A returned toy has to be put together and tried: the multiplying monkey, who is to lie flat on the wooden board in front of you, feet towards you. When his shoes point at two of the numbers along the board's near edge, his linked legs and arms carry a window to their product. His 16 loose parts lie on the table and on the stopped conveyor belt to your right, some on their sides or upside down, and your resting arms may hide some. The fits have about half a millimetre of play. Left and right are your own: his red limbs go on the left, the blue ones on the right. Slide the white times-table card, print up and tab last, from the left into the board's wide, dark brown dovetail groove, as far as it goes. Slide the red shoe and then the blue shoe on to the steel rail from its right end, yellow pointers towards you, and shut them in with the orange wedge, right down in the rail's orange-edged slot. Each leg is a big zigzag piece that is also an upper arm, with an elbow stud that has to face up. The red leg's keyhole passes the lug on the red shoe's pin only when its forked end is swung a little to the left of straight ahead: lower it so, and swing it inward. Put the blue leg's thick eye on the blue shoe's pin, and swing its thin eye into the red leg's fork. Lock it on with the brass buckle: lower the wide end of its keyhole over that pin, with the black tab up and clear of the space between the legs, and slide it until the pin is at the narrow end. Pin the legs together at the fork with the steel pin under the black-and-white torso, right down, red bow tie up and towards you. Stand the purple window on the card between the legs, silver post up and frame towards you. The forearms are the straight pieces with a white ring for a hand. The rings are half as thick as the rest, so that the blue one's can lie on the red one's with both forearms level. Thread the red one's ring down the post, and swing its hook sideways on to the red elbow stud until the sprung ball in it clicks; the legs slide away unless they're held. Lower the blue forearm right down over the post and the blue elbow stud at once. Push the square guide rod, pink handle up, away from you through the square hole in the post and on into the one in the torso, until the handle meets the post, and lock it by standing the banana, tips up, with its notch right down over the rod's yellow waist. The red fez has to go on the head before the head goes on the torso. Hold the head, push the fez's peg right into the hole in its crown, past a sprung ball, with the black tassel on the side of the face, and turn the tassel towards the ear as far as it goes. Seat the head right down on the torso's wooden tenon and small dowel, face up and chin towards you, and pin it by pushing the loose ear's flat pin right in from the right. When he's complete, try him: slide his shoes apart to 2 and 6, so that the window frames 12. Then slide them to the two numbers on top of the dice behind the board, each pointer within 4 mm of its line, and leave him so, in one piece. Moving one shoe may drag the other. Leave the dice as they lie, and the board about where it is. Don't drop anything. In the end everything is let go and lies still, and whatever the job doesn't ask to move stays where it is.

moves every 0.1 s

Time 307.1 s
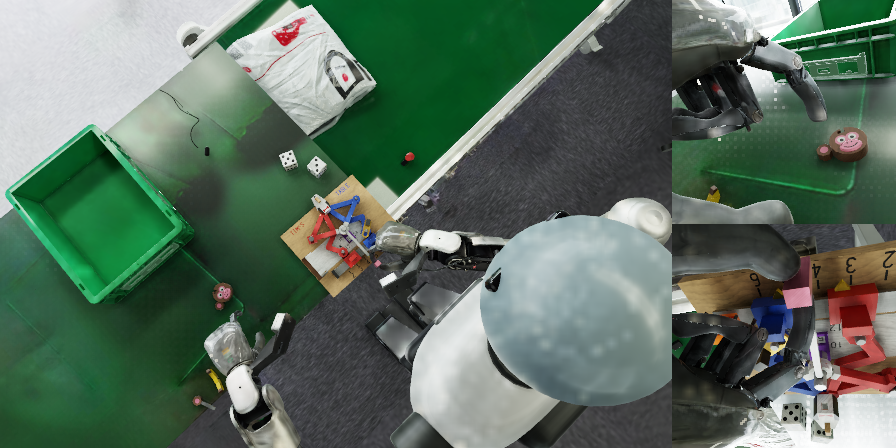C580 R524791274463588469418485555012e626757275 L445772236502597525565518426056e489742150

R496500504
R496500505e496501509
R496500505e496501510
R496501507
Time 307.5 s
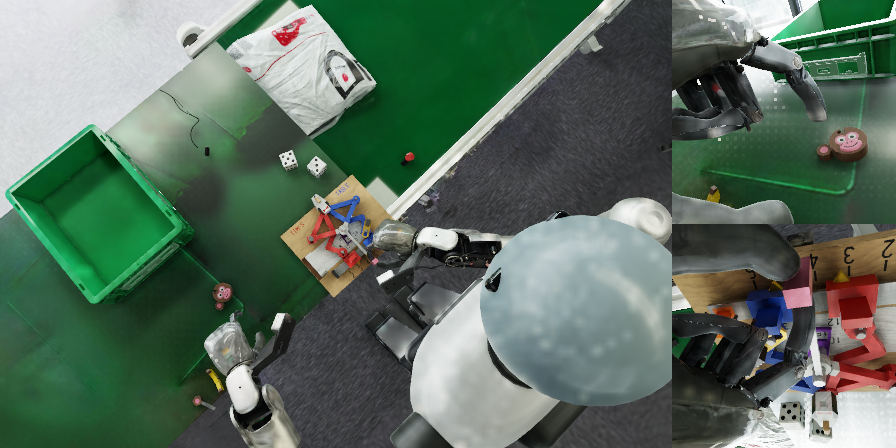C580 R522791276463587469418485555012e624758277 L445772236502597525565518426056e489742150

R497500505
R497500504
R496500505
R497500504
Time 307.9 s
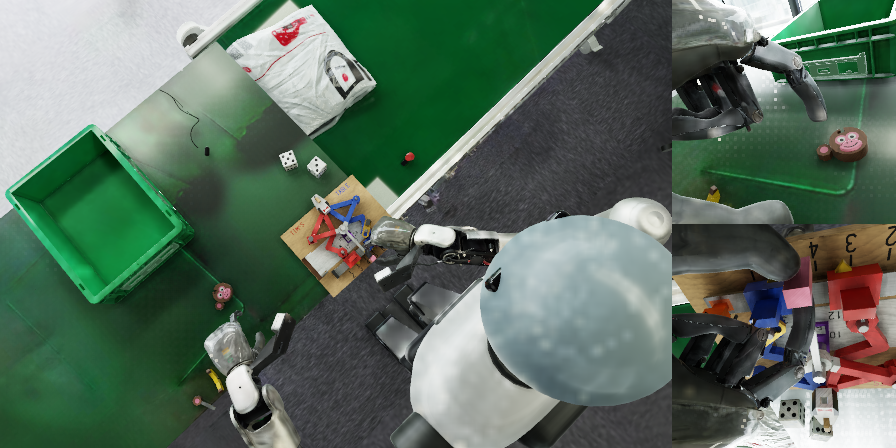C580 R521791278463588469418484555012e623758278 L445772236502597525565518426056e489742150

R499500502
hold
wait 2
R497500504500500499508
R493500507
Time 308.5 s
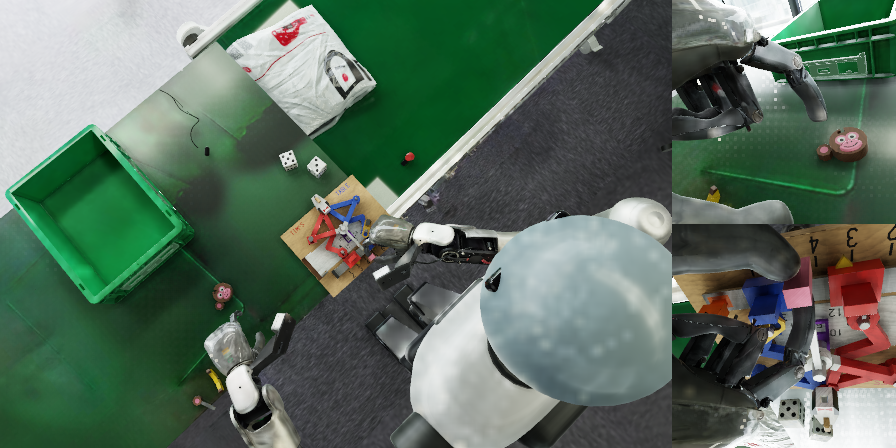C580 R520791279463588469418485555012e622758279 L445772236502597525565518426056e489742150

R495500505
R495499504
R495499505
R495499505
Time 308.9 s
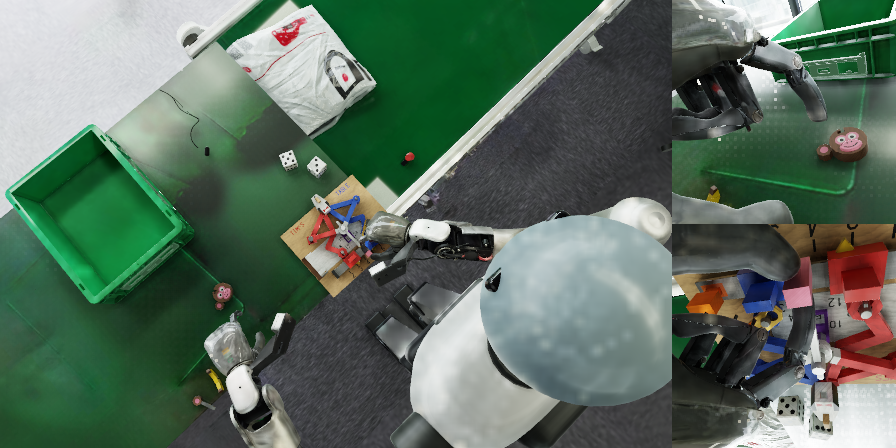C580 R518791281464588469418485555012e620758280 L445772236502597525565518426056e489742150

R497500503
R496500503
R496499504
R495499504499500499500e495499509
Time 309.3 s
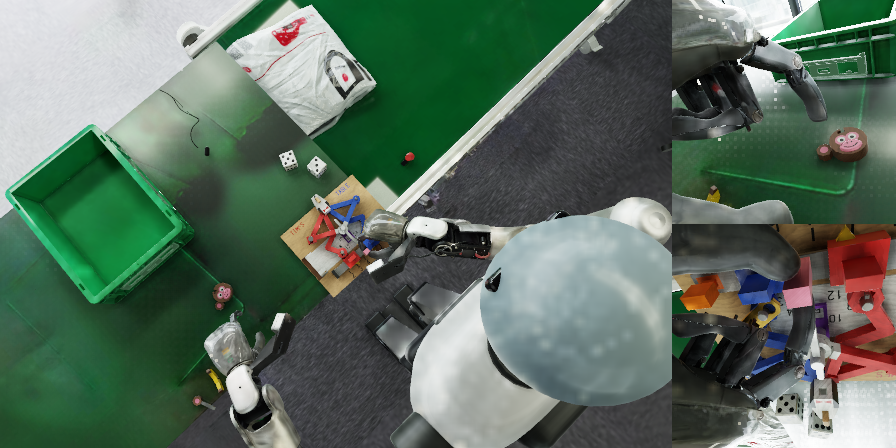C580 R516791282464588468418486555012e618757281 L445772236502597525565518426056e489742150

R496499503e496499509
R498500504
R500501502
hold
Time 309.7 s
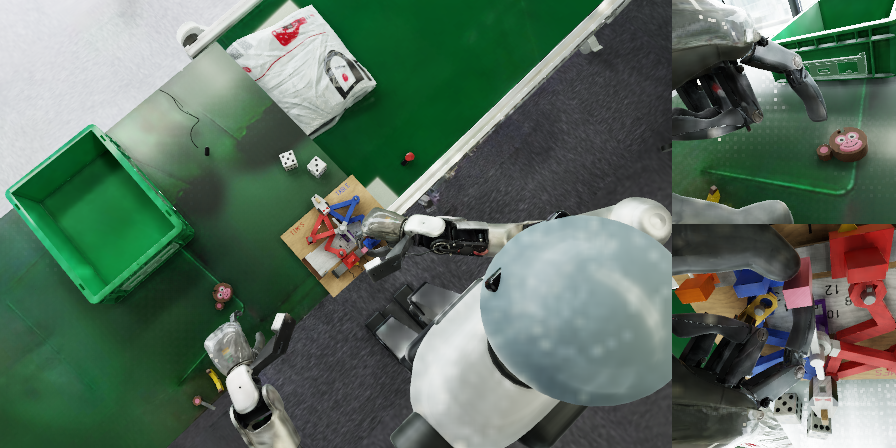C580 R516790283464588468418487555012e617757283 L445772236502597525565518426056e489742150

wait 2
R497501504500501500500
R492501507
R489500509500502501500
R490499509
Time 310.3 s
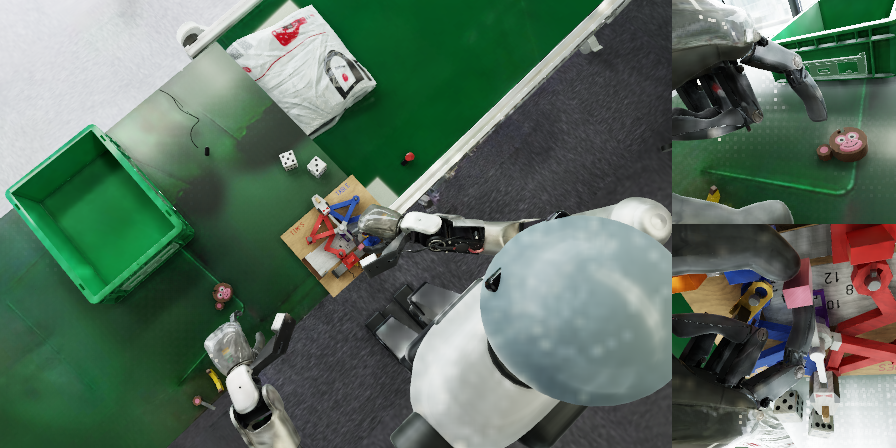C580 R513791286463588469419486556012e615757284 L445772236502597525565518426056e489742150

R493498505
R495498504
R495499505
R496499503e497499508
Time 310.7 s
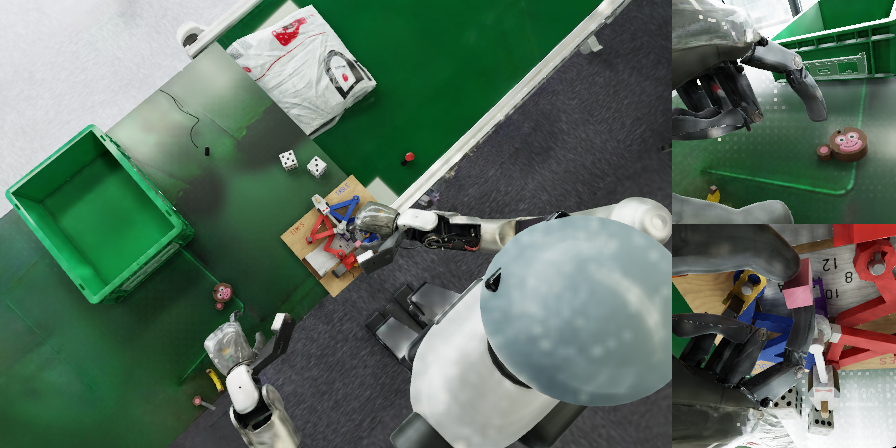C580 R511791288463588469419486557012e613757286 L445772236502597525565518426056e489742150

R496498503e497499509
R496499506
R496499505
R496499504
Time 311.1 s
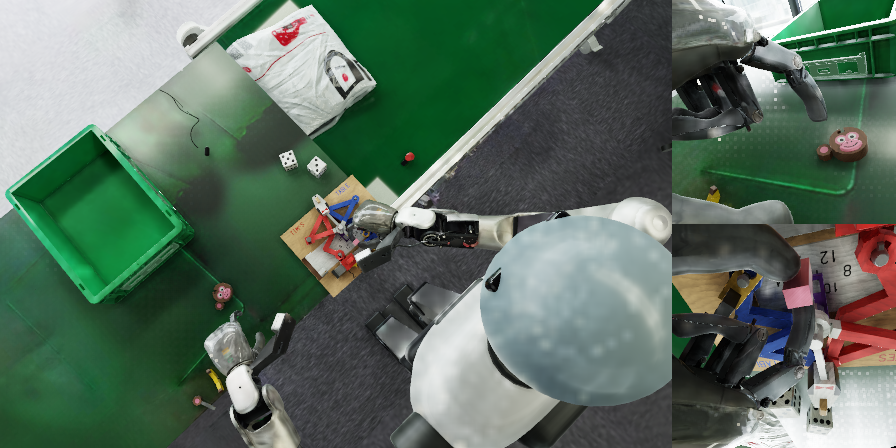C580 R510791289463588468419486556012e612756288 L445772236502597525565518426056e489742150

R495499505
R496499506
R497499506
R498499506
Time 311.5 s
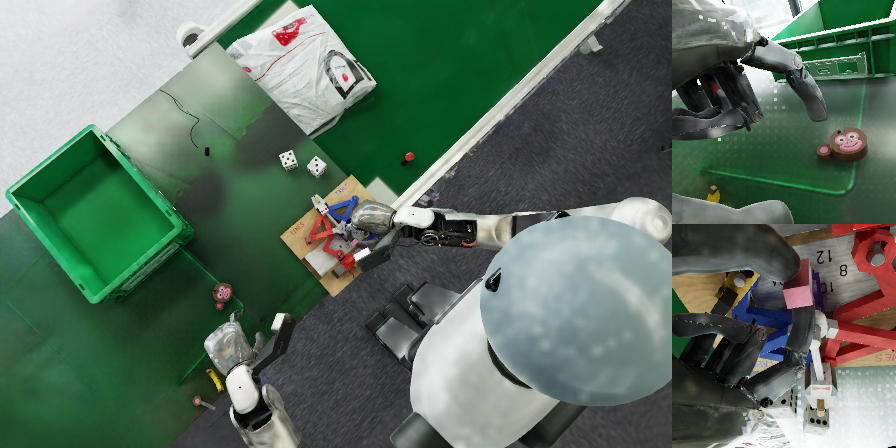C580 R509791289464587468418487556012e611756288 L445772236502597525565518426056e489742150

R498499506
R498499506
R498499506
R498499506
R499499506
R499499506
R498499505
R499499505
R499499506
R499499506
R499499506
R499499506500502500517
R499499505500502500517
R499499505501501500507
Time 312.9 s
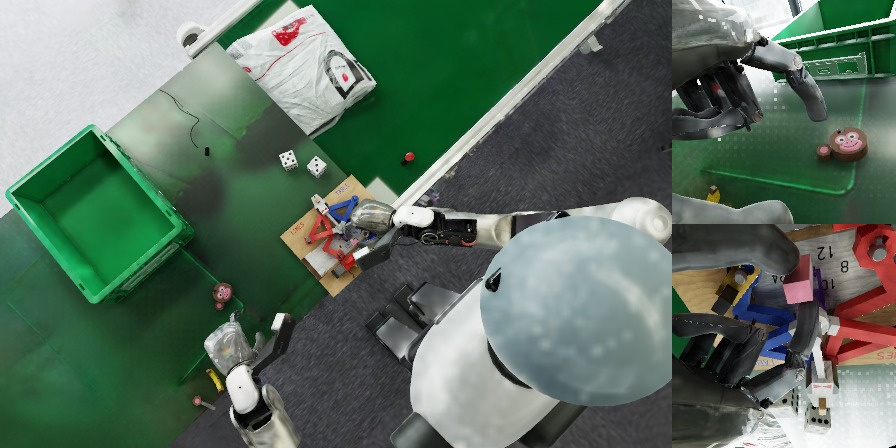C580 R509791289463587468419487556019e611756288 L445772236502597525565518426056e489742150

R499499503
R499500503
R500500502
R500500502
R500500502
R500500502
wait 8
R502490503 L515503503499504502500
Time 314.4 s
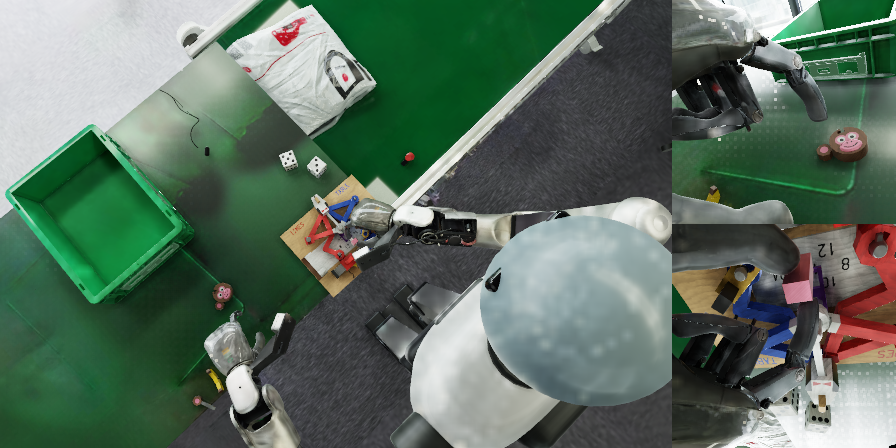C580 R509790290463588468419486556020e611756289 L446772236501597524565518426056e490742149

R504481505 L529506506499509504500
R505477505 L536508507499511504500
R512483508500501499500 L536507507498510504500
R518487512501501499500 L536507507498510504500
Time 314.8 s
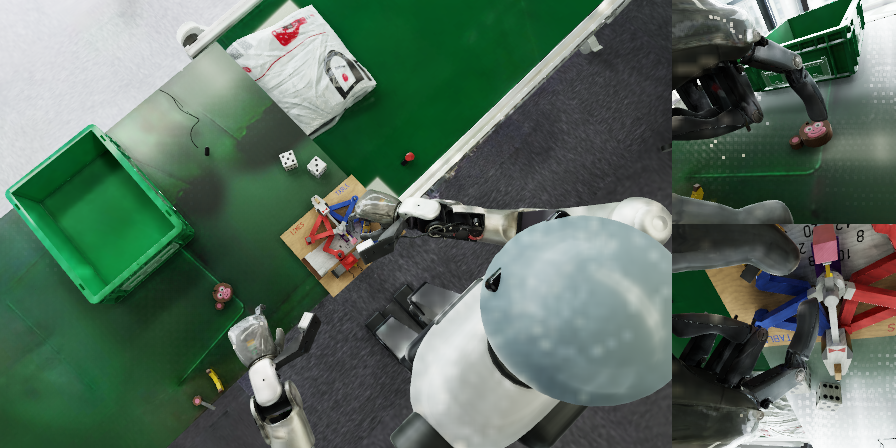C580 R512781294463588470420485558020e614756290 L460775239498597522552520417056e492742147

R521491514501501498500 L536507508499511504500
R524496517502502498500 L535507508499511503505
R526500521503503498500e521502499 L534506509499511503505
R529503522502502497500e522501498 L534506510499510504500
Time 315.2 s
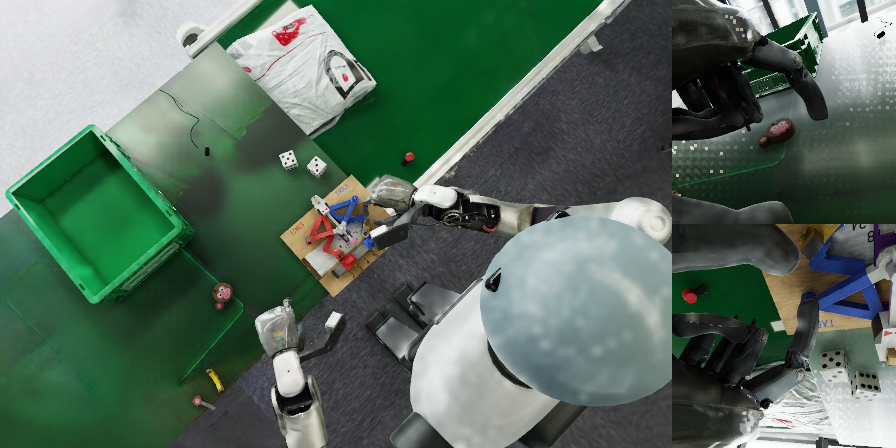C580 R521779303464590476422485561020e622757292 L474778242496598520538520410058e494743147

R518502510 L522503507500506503500
R518502511501501498500 L520502510500507502507
R523500516502502497500 L525504515499509504507
R529502521503503497500 L530505519499511504505
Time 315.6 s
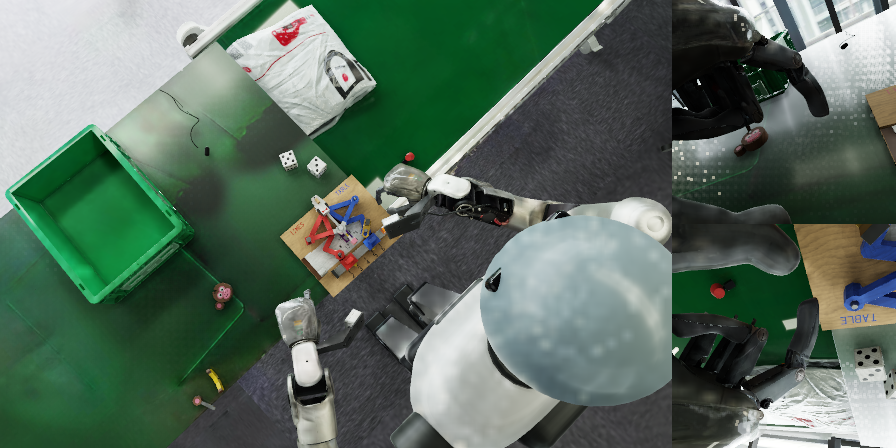C580 R529778311465592480424485563020e628756294 L484781247494598520526521406062e494745150

R519502512 L518502512500507503500
R518503512501500498507e512499497 L515503514500506503507
R523501517501501498507e515499498 L521505520499508504507
R528501520502503497505 L526505525499510504505e488506525
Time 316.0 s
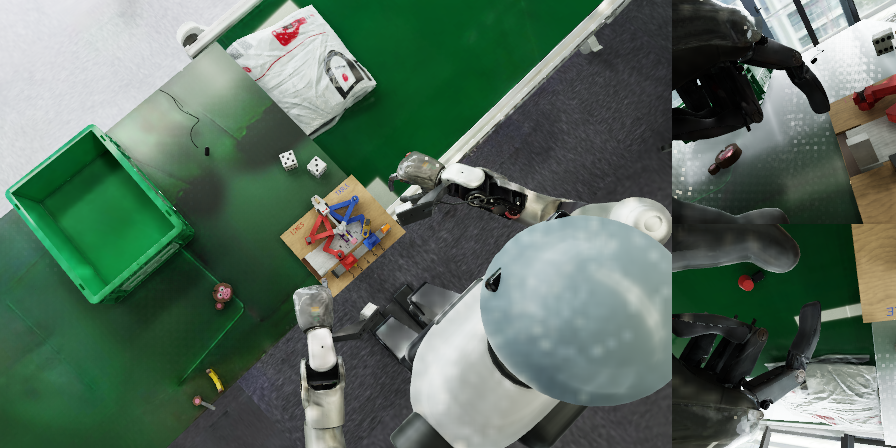C580 R538778319467593484426484565024e634756295 L493783253491598519514520403066e494747156

R518502510 L515502517500507502500e486501517
R518502511501501498507 L513502517500507503511
R523501517501501498507 L518505521499509504511
R528502522502502497500 L524505526499510504507
